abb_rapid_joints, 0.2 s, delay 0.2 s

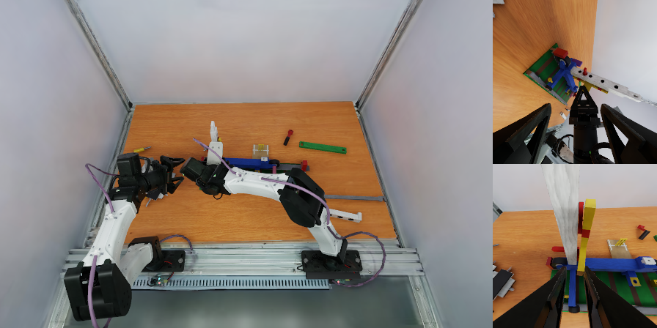R joints 65 122 96 -30 52 49, 333 97 147, 86 -2 -52, -2 -100 0, 23. L joints 6 51 32 -21 42 -74, 269 219 178, 63 -61 -48, 51 -15 85, 70. Camera -173 -9 944, 52 0 -85, 0 -100 0
T_ROB_R: MoveAbsJ [64.9,121.6,96.1,-30.3,52.2,49.4], vmax, fine, tool0;
T_ROB_R: g_MoveTo 23.0;
T_ROB_L: MoveAbsJ [6.1,51.4,32.4,-21.2,42.2,-73.8], vmax, fine, tool0;
T_ROB_L: g_MoveTo 70.3;

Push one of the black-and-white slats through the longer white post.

T_ROB_R: MoveAbsJ [65.4,113.2,96.3,-45.2,50.6,51.8], vmax, fine, tool0;
T_ROB_R: g_MoveTo 23.2;
T_ROB_L: MoveAbsJ [7.6,64.1,44.0,-33.2,31.1,-52.2], vmax, fine, tool0;
T_ROB_L: g_MoveTo 70.9;
